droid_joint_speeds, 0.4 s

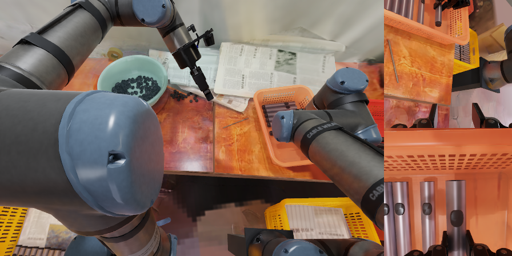R joints -87 -90 -130 -50 87 85, 406 -376 73, 1 -6 -100, -99 -14 0, 23. L joints -91 -110 -84 -114 59 84, 460 -31 234, -53 -51 -68, -76 -7 64, 44. Camera 74 -2 750, 46 4 -89, 5 -100 -2

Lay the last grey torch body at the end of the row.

[0.00, -0.11, -0.04, 0.15, 0.00, 0.00, 1.00, 0.00, 0.00, 0.00, 0.00, 0.00, 0.00, 0.50]
